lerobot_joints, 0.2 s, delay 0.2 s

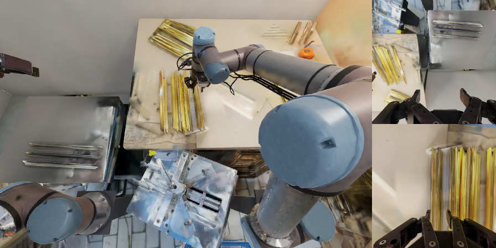R joints 108 -62 93 -121 -90 13, 562 -64 81, 0 0 -100, -10 100 0, 39. L joints 73 -126 112 -101 -82 -15, 369 447 423, 46 0 -89, -1 100 0, 88. Camera 72 9 764, 40 -2 -92, -1 -100 1
{"right_j1.pos": 107.7, "right_j2.pos": -61.7, "right_j3.pos": 93.5, "right_j4.pos": -121.2, "right_j5.pos": -89.7, "right_j6.pos": 13.0, "right_grip.pos": 45, "left_j1.pos": 72.6, "left_j2.pos": -126.5, "left_j3.pos": 112.3, "left_j4.pos": -101.4, "left_j5.pos": -82.2, "left_j6.pos": -15.4, "left_grip.pos": 100}

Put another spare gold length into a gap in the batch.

{"right_j1.pos": 90.3, "right_j2.pos": -64.7, "right_j3.pos": 100.1, "right_j4.pos": -124.8, "right_j5.pos": -89.9, "right_j6.pos": -5.6, "right_grip.pos": 45, "left_j1.pos": 72.6, "left_j2.pos": -126.5, "left_j3.pos": 112.3, "left_j4.pos": -101.4, "left_j5.pos": -82.2, "left_j6.pos": -15.4, "left_grip.pos": 100}
